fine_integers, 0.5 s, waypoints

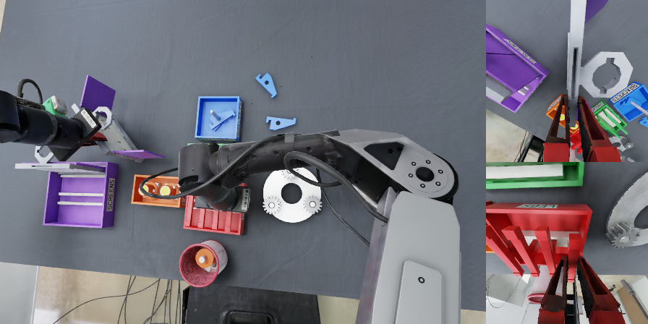R 276 -62 80, -25 4 -97, -8 -100 -2, 12. L 422 225 151, 9 5 -99, 64 -76 2, 12. Camera 297 -210 676, 13 19 -97, 1 -98 -19
27614,-6191,8000,-30858,1224,3945,1208,42220,22481,15097,-29272,-10703,-1582,1183

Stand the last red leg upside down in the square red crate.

27697,-6270,7028,-31050,1205,4274,0,42198,22477,15097,-29272,-10719,-1562,0
